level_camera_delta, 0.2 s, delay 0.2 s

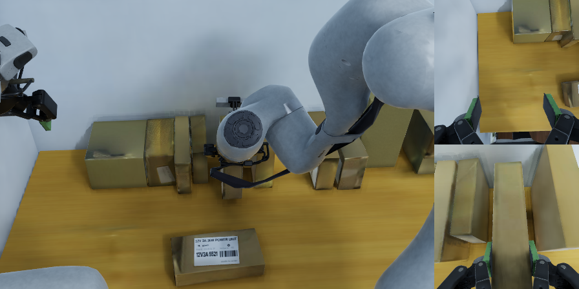R 36 761 874, -3 74 67, 100 0 5, 49. L -352 510 661, -2 89 46, 100 -1 7, 88. Camera 892, 0 64 77, 100 0 0

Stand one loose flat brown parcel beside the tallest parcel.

R494515535500500500460 L500500500
